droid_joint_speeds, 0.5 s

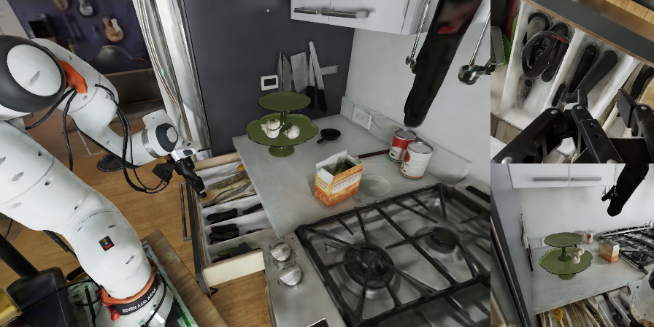R joints 5 -15 36 -157 -17 140 53, 317 189 -2, 13 -29 -95, 4 96 -29, 36. Camera 60 -487 613, 47 66 -58, 77 -64 -10

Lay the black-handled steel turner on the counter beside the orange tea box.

[-0.32, 0.36, -0.17, 0.00, -0.06, 0.56, 0.29, 0.60]
